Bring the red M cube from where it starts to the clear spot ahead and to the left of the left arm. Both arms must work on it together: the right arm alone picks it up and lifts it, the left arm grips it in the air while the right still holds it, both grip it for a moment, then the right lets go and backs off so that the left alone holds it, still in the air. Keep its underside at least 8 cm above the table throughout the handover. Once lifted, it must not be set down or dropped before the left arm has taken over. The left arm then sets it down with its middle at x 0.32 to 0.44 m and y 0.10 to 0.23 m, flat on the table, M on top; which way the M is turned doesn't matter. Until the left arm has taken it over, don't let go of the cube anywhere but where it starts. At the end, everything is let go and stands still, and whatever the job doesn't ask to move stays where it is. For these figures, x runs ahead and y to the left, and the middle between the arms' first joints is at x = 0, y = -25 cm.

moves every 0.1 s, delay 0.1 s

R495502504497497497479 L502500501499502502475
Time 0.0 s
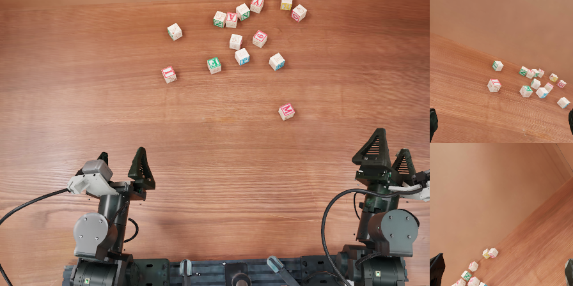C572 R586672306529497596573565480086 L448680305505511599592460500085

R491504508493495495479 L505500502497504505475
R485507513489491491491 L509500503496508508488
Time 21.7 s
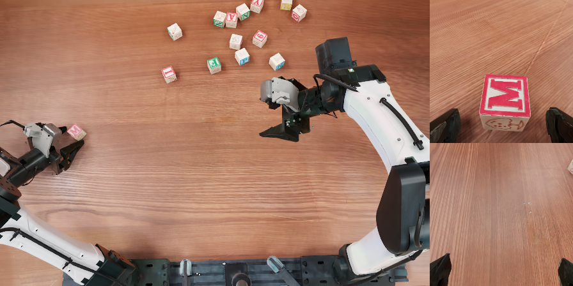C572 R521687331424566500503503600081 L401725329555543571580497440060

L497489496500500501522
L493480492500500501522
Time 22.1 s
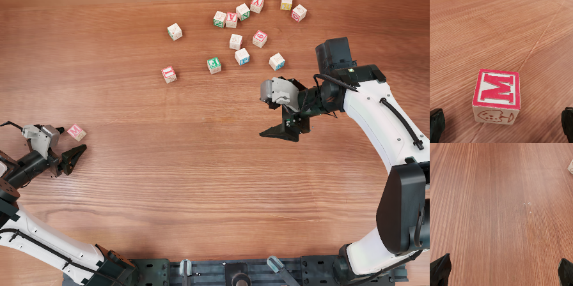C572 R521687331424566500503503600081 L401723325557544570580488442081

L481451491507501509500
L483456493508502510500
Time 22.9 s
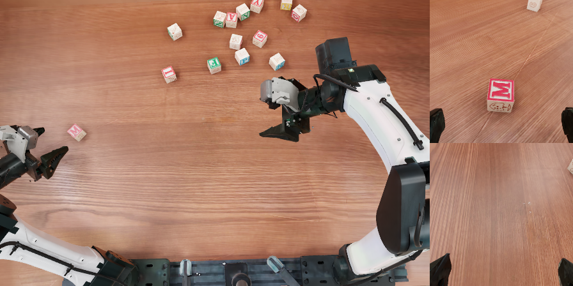C572 R521687331425566500503503600081 L395711322555544571580494441081

L499490501503501503500
L500493501502501502500
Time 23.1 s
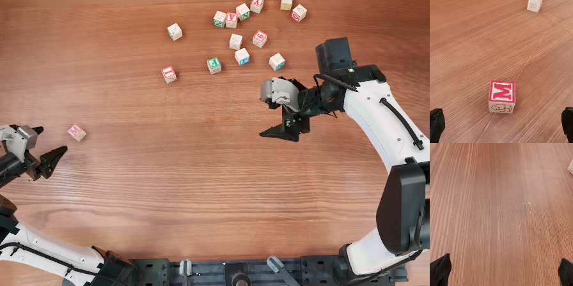C572 R521687331425566500503503600081 L395709322555544571580496441081

L500497501
hold
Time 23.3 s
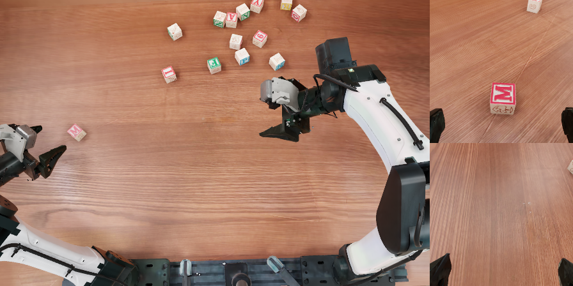C572 R521687331425566500503503600081 L395709322555544571580498440081

hold
hold
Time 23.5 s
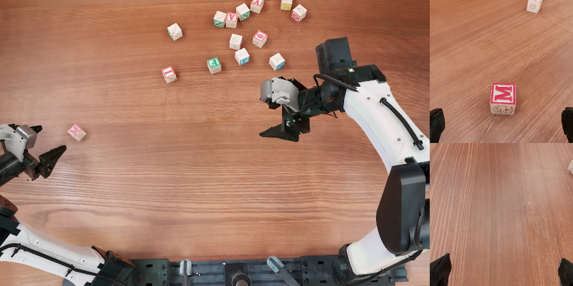C572 R521687331425566500503503600081 L395709322555544571580498440081

hold
hold
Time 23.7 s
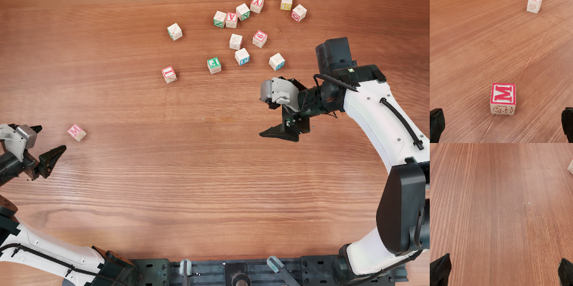C572 R521687331425566500503503600081 L395709322555544571580498440081

hold
hold
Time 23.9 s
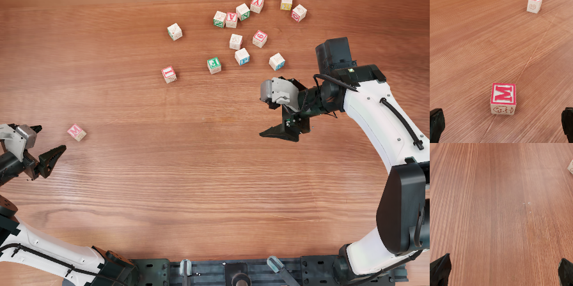C572 R521687331425566500503503600081 L395709322555544571580498440081

hold
hold
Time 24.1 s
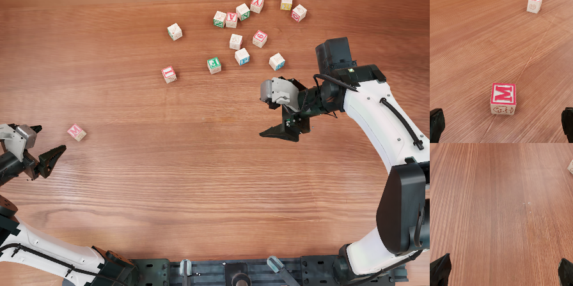C572 R521687331425566500503503600081 L395709322555544571580498440081

hold
hold
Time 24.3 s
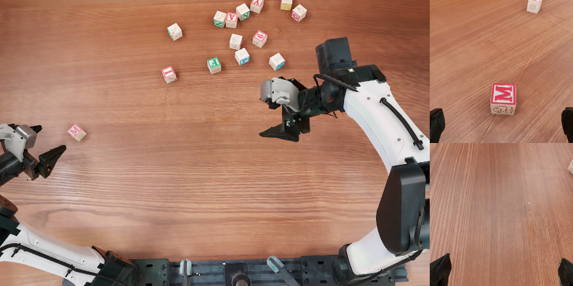C572 R521687331425566500503503600081 L395709322555544571580498440081

hold
hold
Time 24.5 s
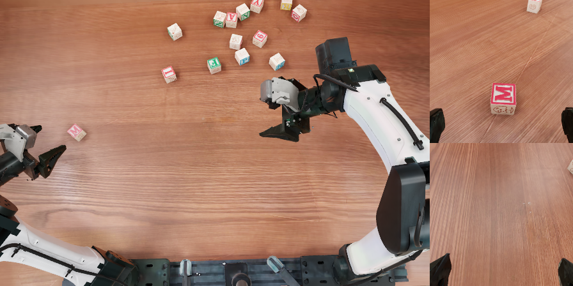C572 R521687331425566500503503600081 L395709322555544571580498440081

done
